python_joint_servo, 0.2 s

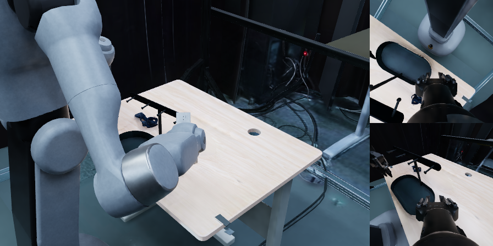R joints -73 42 -6 101 23 -19 -16, 378 -133 62, 47 55 -68, 76 -65 0, 39. L joints 13 -42 72 -115 31 25 67, 262 138 70, 1 -1 -100, -58 81 -1, 36. Camera -279 -893 816, 56 64 -53, 75 -66 0
right.servo_j([-1.273, 0.726, -0.103, 1.761, 0.396, -0.335, -0.287])
right.gripper.move(0.039)
left.servo_j([0.225, -0.740, 1.265, -2.009, 0.535, 0.441, 1.163])
left.gripper.move(0.036)

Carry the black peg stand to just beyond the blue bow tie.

right.servo_j([-1.280, 0.733, -0.100, 1.759, 0.393, -0.336, -0.266])
right.gripper.move(0.040)
left.servo_j([0.231, -0.767, 1.261, -1.978, 0.525, 0.445, 1.164])
